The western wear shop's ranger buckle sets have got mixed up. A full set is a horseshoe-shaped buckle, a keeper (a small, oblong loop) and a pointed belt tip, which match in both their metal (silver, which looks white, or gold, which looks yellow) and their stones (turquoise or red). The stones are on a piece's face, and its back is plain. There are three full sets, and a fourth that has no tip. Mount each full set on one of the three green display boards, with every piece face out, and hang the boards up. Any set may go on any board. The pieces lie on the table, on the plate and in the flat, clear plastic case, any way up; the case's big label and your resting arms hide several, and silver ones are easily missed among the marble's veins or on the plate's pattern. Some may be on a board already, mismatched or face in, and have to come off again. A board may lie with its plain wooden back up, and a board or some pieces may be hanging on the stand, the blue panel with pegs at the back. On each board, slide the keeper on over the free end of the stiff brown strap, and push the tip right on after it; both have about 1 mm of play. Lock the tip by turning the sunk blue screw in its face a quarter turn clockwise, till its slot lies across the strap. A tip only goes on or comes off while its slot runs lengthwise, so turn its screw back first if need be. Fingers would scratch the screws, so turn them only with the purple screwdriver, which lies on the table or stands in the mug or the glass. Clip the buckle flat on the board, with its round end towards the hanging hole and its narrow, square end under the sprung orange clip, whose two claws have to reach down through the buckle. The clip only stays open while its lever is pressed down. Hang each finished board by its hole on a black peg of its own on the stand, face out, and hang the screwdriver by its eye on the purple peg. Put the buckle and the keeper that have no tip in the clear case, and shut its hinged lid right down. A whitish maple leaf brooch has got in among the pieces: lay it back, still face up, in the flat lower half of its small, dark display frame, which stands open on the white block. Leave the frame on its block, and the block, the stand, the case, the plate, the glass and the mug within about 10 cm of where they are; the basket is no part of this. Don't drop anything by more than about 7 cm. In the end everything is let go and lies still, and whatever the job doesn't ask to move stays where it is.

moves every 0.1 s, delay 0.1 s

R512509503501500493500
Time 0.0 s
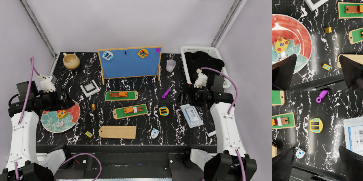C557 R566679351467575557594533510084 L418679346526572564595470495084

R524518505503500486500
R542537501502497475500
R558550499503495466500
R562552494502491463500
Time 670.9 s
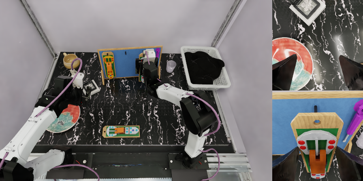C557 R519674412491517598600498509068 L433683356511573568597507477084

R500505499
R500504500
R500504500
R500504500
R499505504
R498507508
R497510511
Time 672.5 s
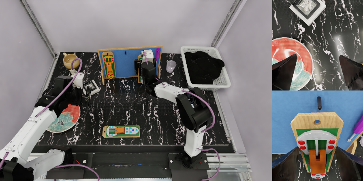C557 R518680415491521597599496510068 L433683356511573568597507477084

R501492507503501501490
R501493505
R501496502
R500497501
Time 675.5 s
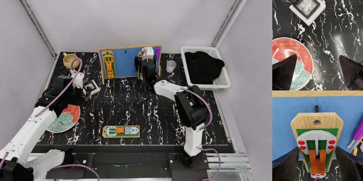C557 R518677419491518598600498509068 L433683356511573568597507477084

R500502499
R500503499
R500502499
R500502499
R500503499
R500502499
R500502499
R500502499
R500502499
R500502499
R500502499
R500502499
R500502499
R500502499
R501502499
R501502500
R500502499
hold
R500501500
R500500500499500499490
R500499500
R500498501
R500497501
R500496501
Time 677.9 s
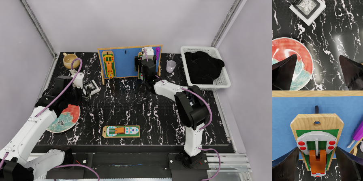C557 R518678419491519598600497509068 L433683356511573568597507477084

R500495501
R500494502
R500493502
R500493502
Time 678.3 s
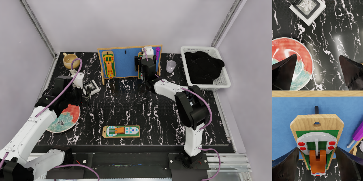C557 R518678420492520598600497509068 L433683356511573568597507477084

R500493501
R500493501
R499493502
R499493502
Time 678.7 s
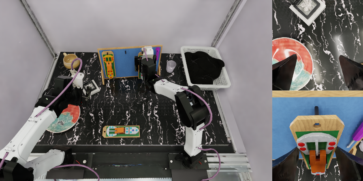C557 R518678420492520598600496509068 L433683356511573568597507477084

R499493502
R499493501
R499493501
R499493501
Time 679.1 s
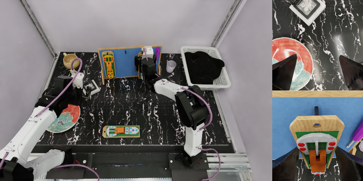C557 R518678420492521597599496509068 L433683356511573568597507477084

R499493501
R499494501
R499493501
R499494501
R499494501
R499494501
R499494501
R499494501
R500494501
R500495501
R500497500
R500497500
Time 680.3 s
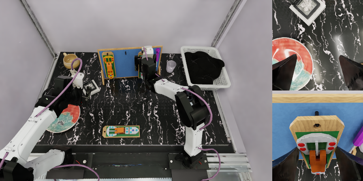C557 R518677420491520598599496510068 L433683356511573568597507477084

R500497500
R500497500
R500497500
R500497500
R500498500
hold
R500500500
R500501500
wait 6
R500500501
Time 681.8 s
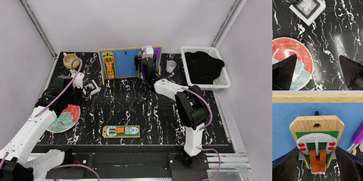C557 R518677420491520598599496510068 L433683356511573568597507477084

R500499501
R500498502
R500497502
R500496502
R500496502
R500496502
R500495502
R500496502
R500495502
R500496502
R500496502
R500496502
R500496502
R500496503
R501496503
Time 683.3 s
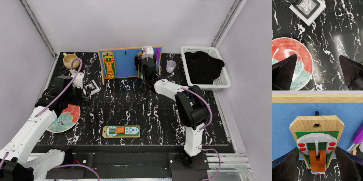C557 R518677420491520598599496510068 L433683356511573568597507477084

R502497503
R503498503
R502499502
R502499502
